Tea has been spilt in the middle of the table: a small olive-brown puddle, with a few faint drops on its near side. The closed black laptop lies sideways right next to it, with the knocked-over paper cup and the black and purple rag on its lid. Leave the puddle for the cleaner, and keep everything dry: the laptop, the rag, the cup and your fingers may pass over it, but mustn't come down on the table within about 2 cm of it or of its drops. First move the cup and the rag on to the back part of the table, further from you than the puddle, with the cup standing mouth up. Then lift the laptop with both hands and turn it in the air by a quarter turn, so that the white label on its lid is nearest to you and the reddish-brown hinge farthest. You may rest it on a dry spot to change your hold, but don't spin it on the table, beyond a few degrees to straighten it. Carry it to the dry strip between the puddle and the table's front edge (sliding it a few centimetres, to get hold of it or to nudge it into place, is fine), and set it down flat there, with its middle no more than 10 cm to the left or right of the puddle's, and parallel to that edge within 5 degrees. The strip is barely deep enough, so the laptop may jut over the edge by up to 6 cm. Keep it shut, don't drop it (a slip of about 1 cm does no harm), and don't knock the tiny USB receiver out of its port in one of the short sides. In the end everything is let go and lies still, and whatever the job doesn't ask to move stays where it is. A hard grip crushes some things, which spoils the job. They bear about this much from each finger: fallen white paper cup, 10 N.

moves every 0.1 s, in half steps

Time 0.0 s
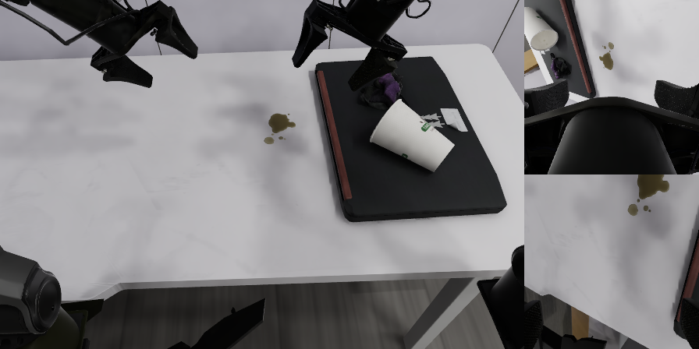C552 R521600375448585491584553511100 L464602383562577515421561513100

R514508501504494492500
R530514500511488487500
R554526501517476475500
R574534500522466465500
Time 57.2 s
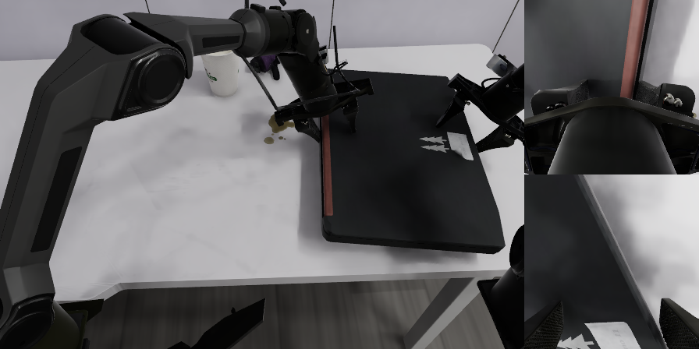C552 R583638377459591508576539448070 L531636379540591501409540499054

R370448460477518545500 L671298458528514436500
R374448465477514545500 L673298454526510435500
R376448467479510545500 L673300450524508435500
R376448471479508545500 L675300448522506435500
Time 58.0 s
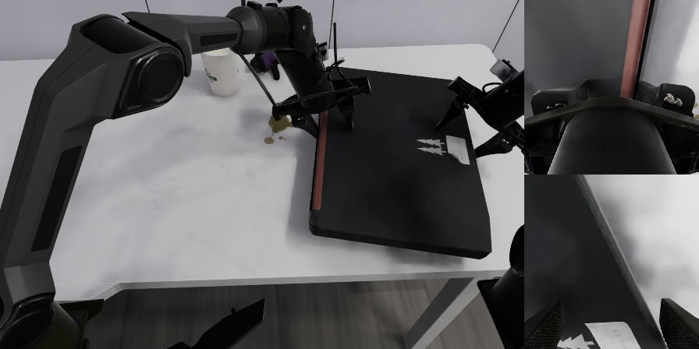C552 R582638375459591511572539443070 L530636380541591501409541504054

R379448475479502545500 L676300444518504435500
R377448475479502545500 L676302442518504435500
R377448475481502545500 L676302442520502435500
R377448475481502545500 L676302442520502437500
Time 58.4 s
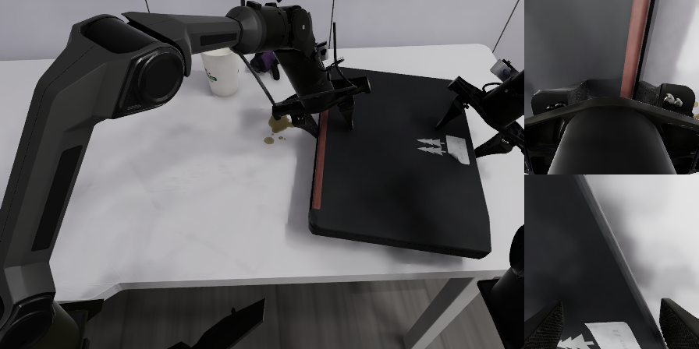C552 R582638375459591511572539443070 L530635381541591501409541505054

R377448475481504545500 L676304440518504437500
R377448475481504545500 L676306440518506437500
R377448473481508545500 L674308438520508439500
R377448471481510545500 L672312434520512439500
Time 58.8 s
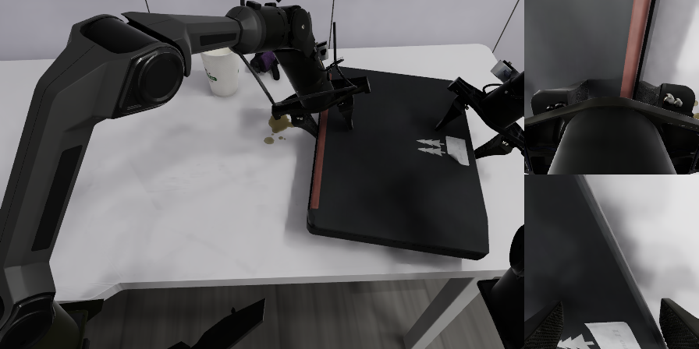C552 R582638375460591512571539442070 L530636381541591501409541506054

R376448467481516543500 L668318430519516441500
R376448465483520543500 L667322428519520443500
R374448465483524543500 L661330421519522443500
R374450467485526543500 L657338415517524445500
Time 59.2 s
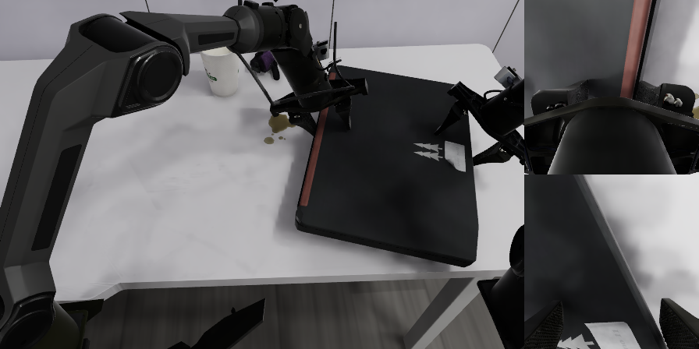C552 R580638371462591516566539436070 L529636381541591501410541514054

R376448469485526543500 L652344409517526445500
R377446471487526543500 L650348405515528447500
R381446475489526543500 L646348398513530447500
R383446477491526544500 L644350396511530447500
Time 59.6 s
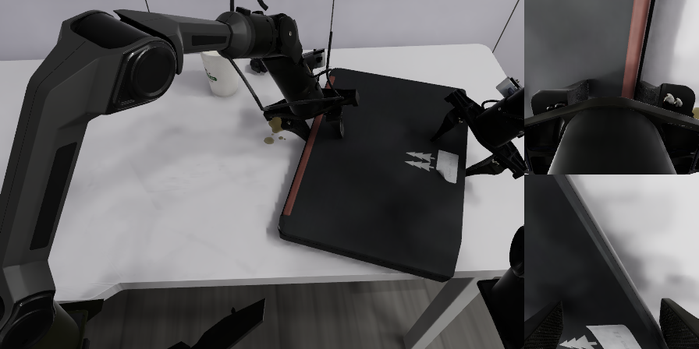C552 R577638366464591520558539429070 L526639380543590498412542524054

R385446479491526544500 L641352390509532446500
R387446479493526544500 L637354386505534448500
R389446481493526544500 L635358380503536448500
R389446481495526544500 L632364373499538450500
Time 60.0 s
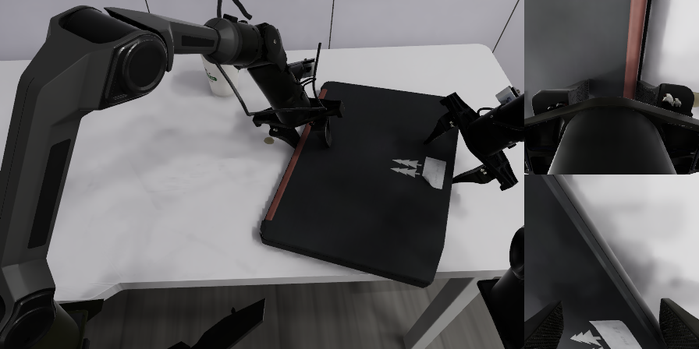C552 R571636363463589525547542422069 L520642379543590496415543530053

R500500500500500500500 L500500500500500500500
R500500500500500500500 L500500500500500500500
R496498500 L501494514498492504500
R496500500 L501492510
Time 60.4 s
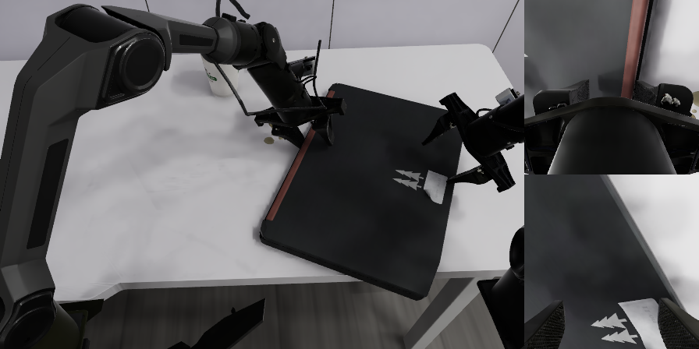C552 R571636363462589526546542422067 L523641379546589497416545530051

R496502498 L504492504
R496502498 L500494500
R496502498
R496502498
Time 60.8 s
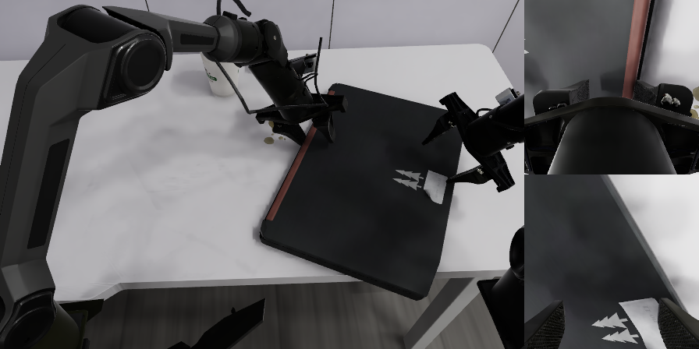C552 R571636363462589526546542422067 L523640379546589497416545530051

R499500482496496502500 L480500499500498496486
R504498466494492502500 L460502502504496492486
R514502467492486502500 L458502502507492486493
R528508474490482499500 L473494510513490481500
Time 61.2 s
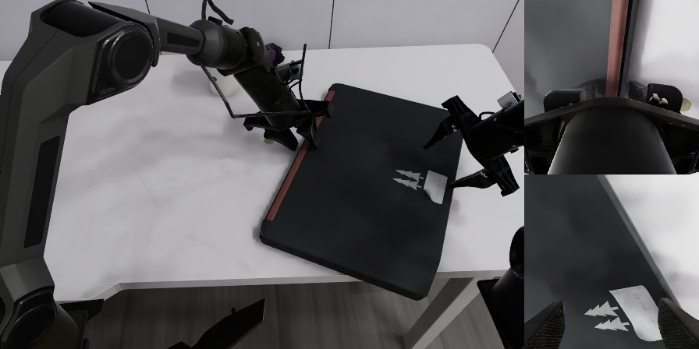C552 R571636359460589522547541422067 L517643378549587498416548528038

R527516484490478499500 L489490509515488477500
R523524491490476499500 L498490508515486475500
R516530499492480498500 L502494504513488477500
R510532503494482496500 L502494504511488481500
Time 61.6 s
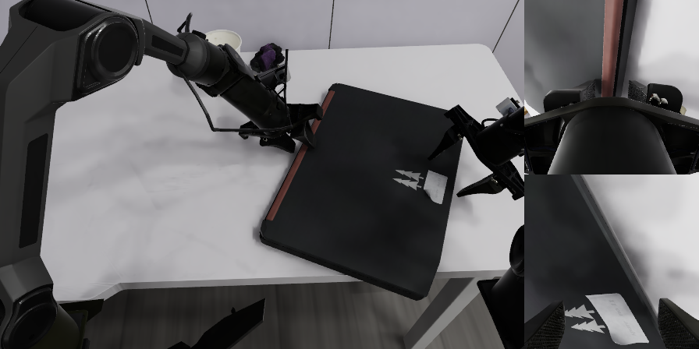C552 R573639357457590512555537425067 L517643378559580506421556526038

R508530506496488496500 L502492506509492486500
R507526510498490496500 L500492506509494490500
R507518510500494496500 L500490504506496494500
R507512510502496496500 L498490502
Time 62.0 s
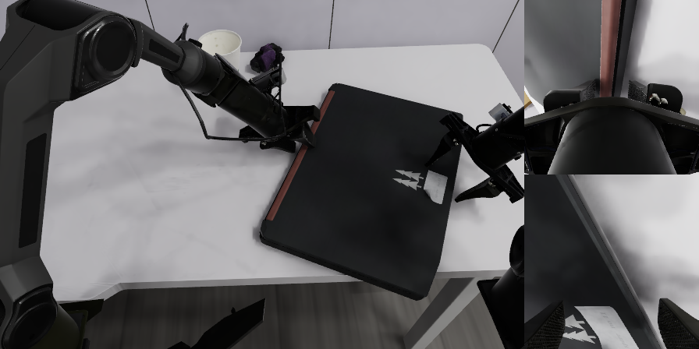C552 R573642356457590508558535426067 L517644379562577511423559525038

R507506510 L498490502
R507506510 L498490500
R508506508 L498490500
R508506508 L498492502
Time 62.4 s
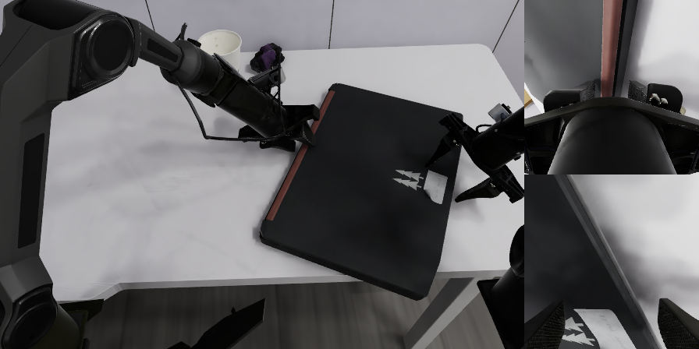C552 R574643357457590508559535427067 L517643379563577512423559525038

R506504508 L500494500
R504502506
hold
hold
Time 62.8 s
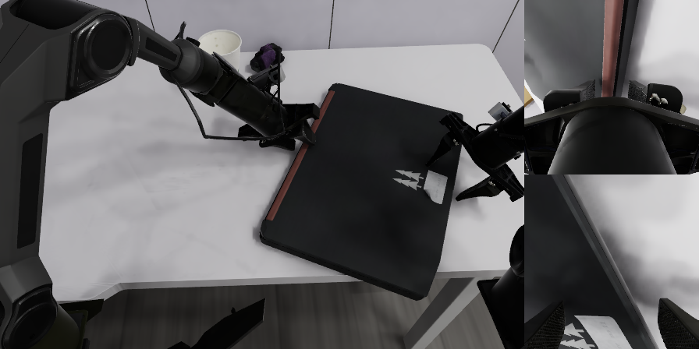C552 R574643358458590509559535427067 L517642379563577512423559525038

hold
R494502502500500500506 L504502498
R488504505500500500506 L506504498500502500500
R486506507 L510510497
R488508505 L514516495
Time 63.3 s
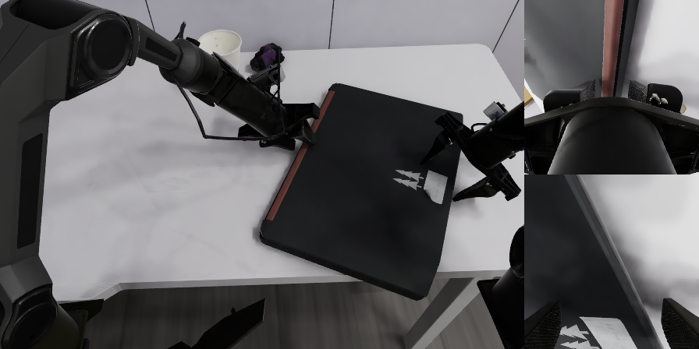C552 R572643358458590509560535428073 L517642380563577513423559525038

R490508505 L519520491
R490512503 L521524487
R490512499 L519524487
R490512499 L517520489
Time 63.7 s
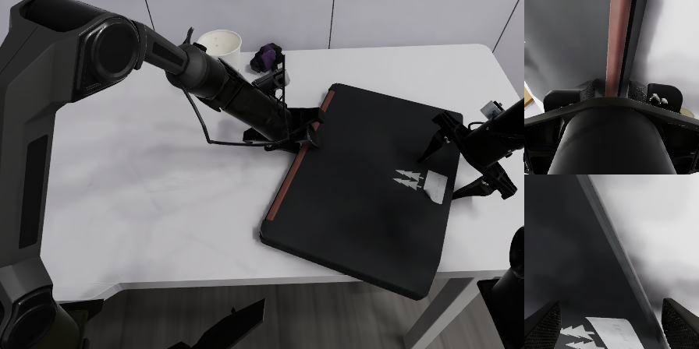C552 R572643359457590509559536428073 L519644379563576513423559526038

R484510501 L523514481496506500500
R478508503498502504500 L530510472494510498500
R470502502496502508500 L545502451490516495500
R462498502495504512500 L556496435488520493500
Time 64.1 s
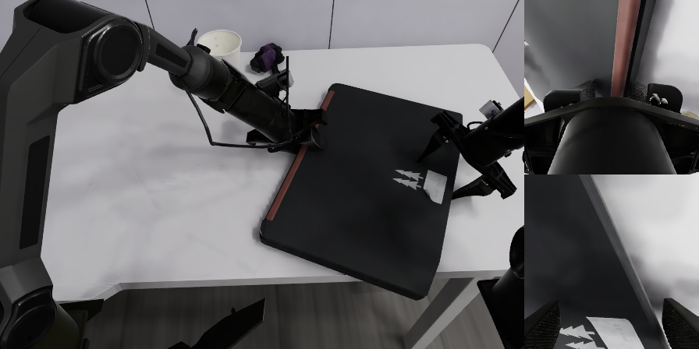C552 R571643359458590509560535428074 L520644378564576512424559526038

R454490503493504514500 L573478420487526489500
R446484507493504518500 L594458401487532485500
R437476508493506522500 L611436384487538481500
R429468510492506526500 L628416369487544477500
